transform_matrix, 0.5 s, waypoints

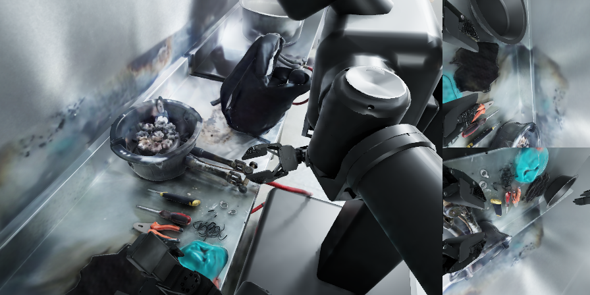R 200 -49 148, 86 46 -22, 46 -52 72, 51. L 324 394 229, 81 -11 -58, -13 -99 1, 82. Camera 59 544 844, 25 -66 -71, -93 -36 1
right matrix: -0.211 0.462 0.861 0.200 0.719 -0.523 0.457 -0.049 0.662 0.716 -0.222 0.148; gripper: 0.051
left matrix: 0.574 -0.134 0.808 0.324 -0.073 -0.991 -0.113 0.394 0.816 0.006 -0.579 0.229; gripper: 0.082

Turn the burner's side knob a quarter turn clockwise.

right matrix: -0.441 0.514 0.736 0.167 0.772 -0.200 0.603 -0.112 0.457 0.834 -0.309 0.139; gripper: 0.054
left matrix: 0.574 -0.134 0.808 0.324 -0.072 -0.991 -0.112 0.393 0.816 0.006 -0.579 0.229
